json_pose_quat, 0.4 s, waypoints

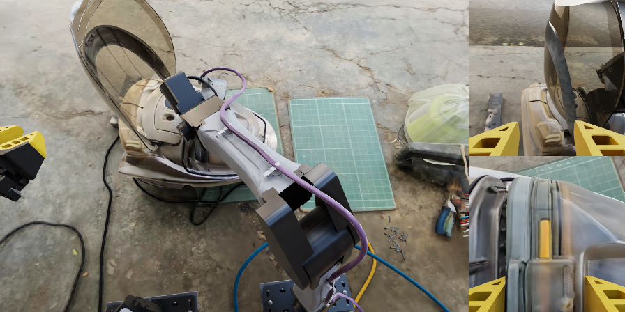R 441 -2 232, 54 -13 -83, -28 -96 -4, 48. L 315 282 460, 86 -45 -23, -43 -89 16, 36. Camera 104 -21 823, 36 -4 -93, -11 -99 0
{"right": {"position": [0.441, -0.002, 0.232], "rotation": [0.023, 0.947, -0.142, 0.287], "gripper": 0.048}, "left": {"position": [0.315, 0.282, 0.460], "rotation": [0.199, 0.775, -0.124, 0.587], "gripper": 0.036}}

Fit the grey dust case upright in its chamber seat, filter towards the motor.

{"right": {"position": [0.437, -0.006, 0.219], "rotation": [0.029, 0.951, -0.130, 0.278], "gripper": 0.004}, "left": {"rotation": [0.199, 0.775, -0.123, 0.587]}}
